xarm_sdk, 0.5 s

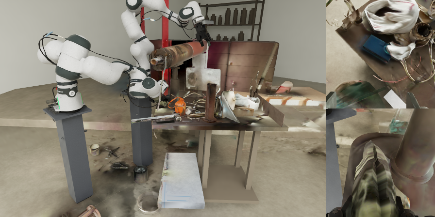R 320 212 30, -42 71 -56, 79 60 16, 55. L 352 648 386, 47 -2 -88, -1 -100 1, 89. Camera 1351 -770 505, -68 65 -35, 69 72 0
right.set_servo_cartesian([320.3, 211.6, 30.1, 164.3, -54.1, 140.0])
right.set_gripper_position(525)
left.set_servo_cartesian([352.2, 647.6, 386.1, 179.2, -27.8, -0.2])
left.set_gripper_position(849)

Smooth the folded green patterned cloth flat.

right.set_servo_cartesian([336.0, 204.8, 42.5, 137.7, -46.7, 160.2])
right.set_gripper_position(519)
left.set_gripper_position(850)
